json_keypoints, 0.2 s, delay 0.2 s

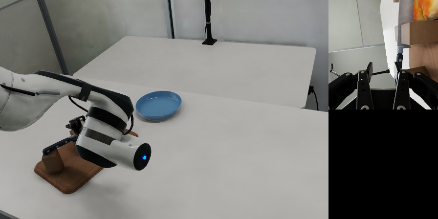R 460 103 156, 17 97 -19, -13 -17 -98, 46. Camera -18 -619 738, 67 49 -56, 51 -85 -12
{"arm": {"points": [439.7, -13.5, 179.2, 464.0, 108.2, 188.8, 455.7, 97.0, 124.2]}}

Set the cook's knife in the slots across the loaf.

{"arm": {"points": [439.9, 28.8, 297.9, 464.9, 146.2, 264.8, 452.8, 114.1, 208.1]}}
